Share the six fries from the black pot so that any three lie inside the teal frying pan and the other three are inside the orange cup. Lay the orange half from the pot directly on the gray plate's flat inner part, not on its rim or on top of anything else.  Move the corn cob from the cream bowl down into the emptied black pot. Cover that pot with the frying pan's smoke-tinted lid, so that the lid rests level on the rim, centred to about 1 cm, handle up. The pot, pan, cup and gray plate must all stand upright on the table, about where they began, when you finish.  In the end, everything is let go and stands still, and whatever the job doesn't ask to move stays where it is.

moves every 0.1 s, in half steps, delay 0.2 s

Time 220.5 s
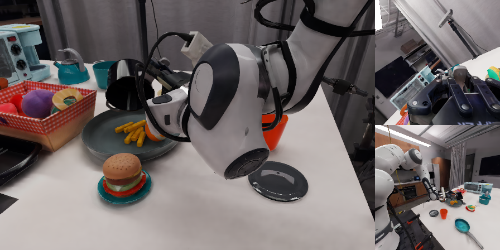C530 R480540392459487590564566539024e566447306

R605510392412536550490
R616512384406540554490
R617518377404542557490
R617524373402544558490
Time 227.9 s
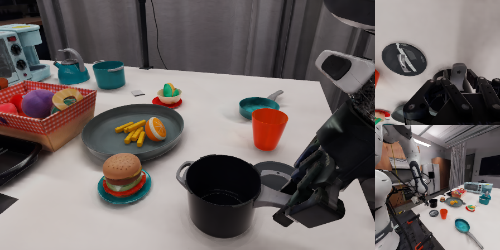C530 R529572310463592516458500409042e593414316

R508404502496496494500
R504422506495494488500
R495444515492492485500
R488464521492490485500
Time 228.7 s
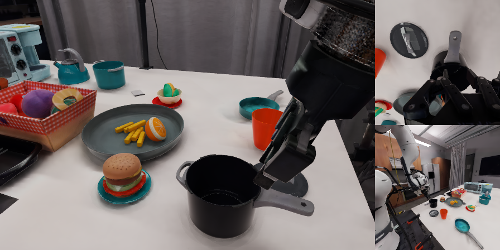C530 R521557314472595515459502409042e604408320

R463492556497472487500
R441498582500462487500
R447504570502466487500
R428508591503454486500
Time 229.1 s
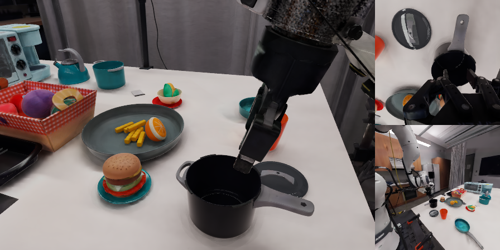C530 R515555320477597508467500406042e603408323

R413510608504444484500
R393512630502434483485
R379516643500428482485e426566604
R372526644498426481488
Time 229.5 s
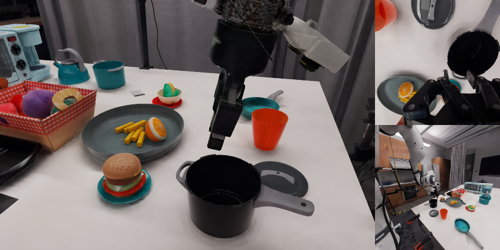C530 R505555334481598506489504401040e598411330

R368534640498426481500
R366542634496428480500
R365546632496426480500
R371546624497430483500
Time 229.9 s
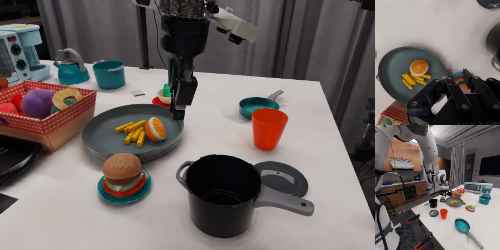C530 R489556357489599503524506403027e589421344

R378544620497432483500
R392546600497442487500
R404546584496450489500
R424560554497464492500
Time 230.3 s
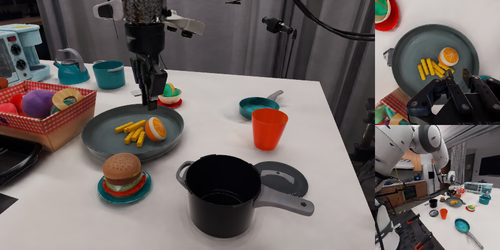C530 R474561376497600502554503416027e578437356

R442572531498474495500
R468568511497482496500
R488560496499486497500
R495534493499490497500
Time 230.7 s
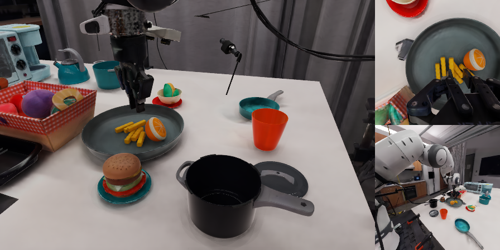C530 R465569386500600501566501425027e571452360

R492512494500490500500
R488498496502490501500
R486494497502490501500
R488496496502492501500
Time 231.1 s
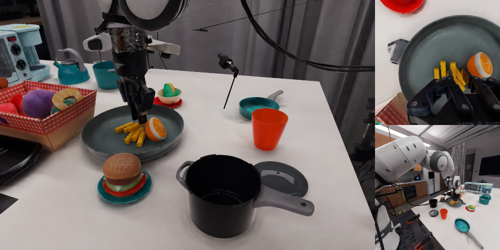C530 R466575386501600500567499425027e570457361

R489498495500492500500
R492500494500492500500
R495502497
hold
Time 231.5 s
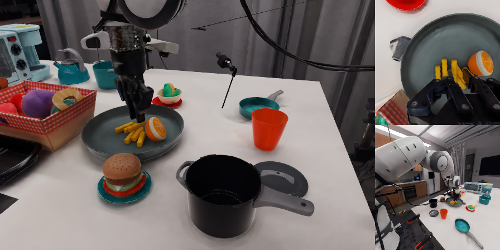C530 R465575386501600500568500427027e569457361

hold
hold
hold
hold
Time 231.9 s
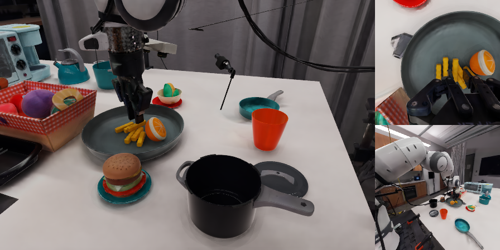C530 R464575386501600501570500429027e569458360

R504498497
R504498497
hold
hold
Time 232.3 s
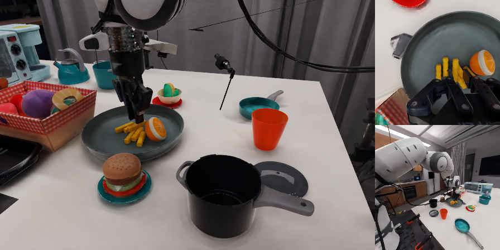C530 R464575386501600500570500428027e569459360

R496508504
R488516510
R489524508
R490528506
R496528504
R498524504
R498516504
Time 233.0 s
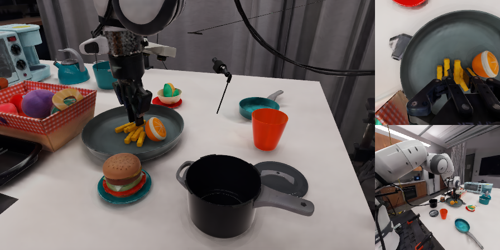C530 R464578386501600500570499428027e568461360

R496510504
R494504504
R491504504
R491504504
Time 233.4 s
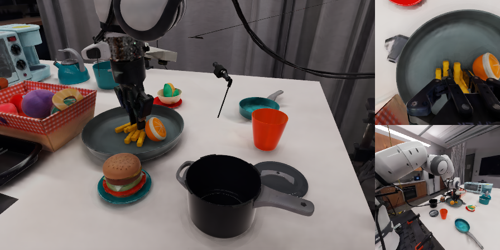C530 R464580386502600499570498428027e568462360

R492504503
R494504504501500503473
R494504504501500503473
R494502504501500503476
R495502502501500503486
R497502501501500503488
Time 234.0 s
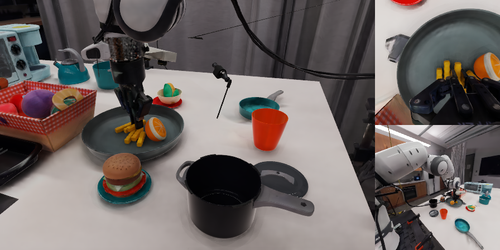C530 R464580386502600500570498428013e568463360

R500500500502500501488
R503500499500500500488
hold
hold
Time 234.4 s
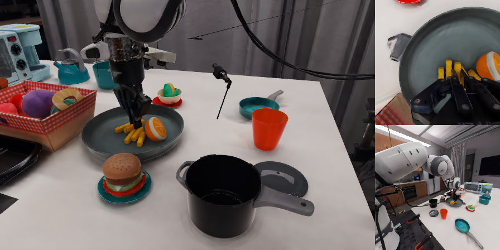C530 R463580387500600500570500428012e568463360

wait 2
R504486500
R505470498
R508434497
R511398496
R546372489499494497490
R587360478498490495490
R639384467496484494490
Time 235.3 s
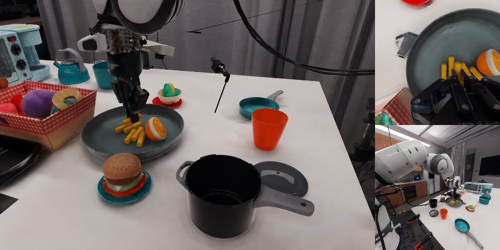C530 R461574388498600501570502428012e569459360

R682412459496480494490
R707446453496478494490
R720470449498476495490
R724480444497476496490
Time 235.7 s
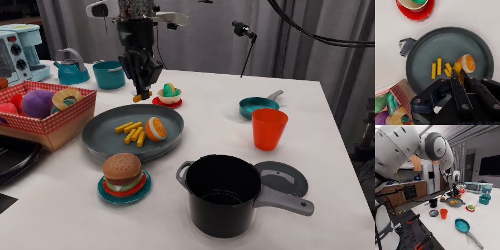C530 R473559386499600501575502434012e578441360

R721482442499476497490
R718480443499476497490
R715478446501474498490
R698480451501476498490
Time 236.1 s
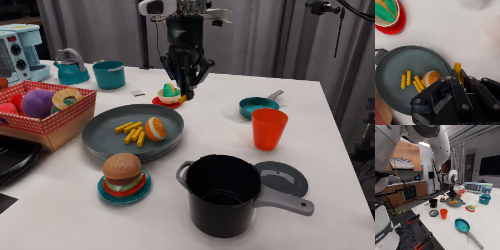C530 R500559381500600500583500444012e592424358

R687482457503478499490
R659488463503482499490
R637494468503484499490
R606496475503488499490
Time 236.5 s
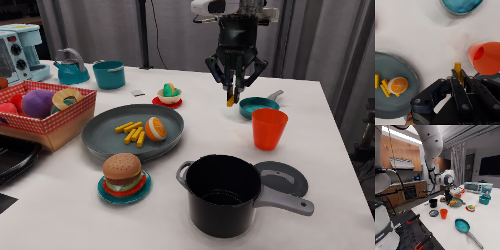C530 R525559375501600499589499454012e605413352

R584498479503490499490
R556494486502494501490
R538492490
R526490493
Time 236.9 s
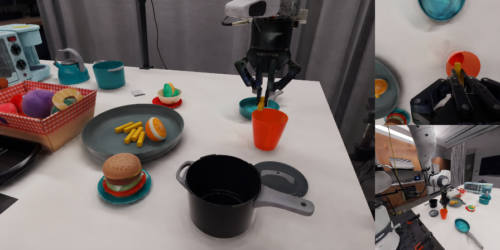C530 R538560372501600499591499459012e611409347

R519490494
R516490495
R516490495
R513492496
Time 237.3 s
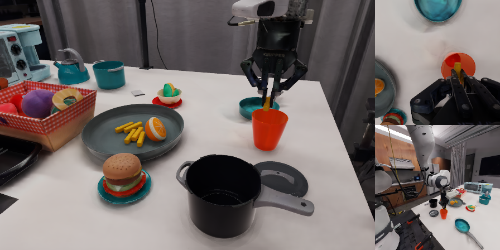C530 R541560371500600499592499460012e612408345

R511494496
R505496498
hold
hold
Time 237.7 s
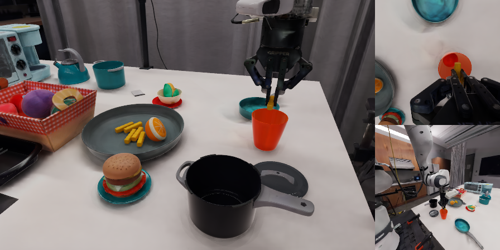C530 R542559371500600500592499460012e613407343

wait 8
R490518502
R484532505
R481550506
R482564509
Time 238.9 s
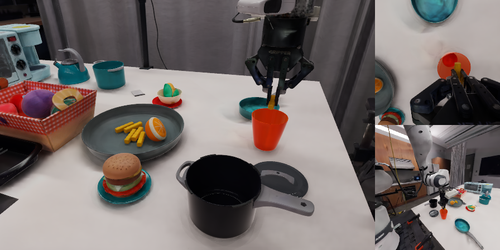C530 R542559371500600500592500461012e613407344

R485572504
R487574500
R495566497
R502556496
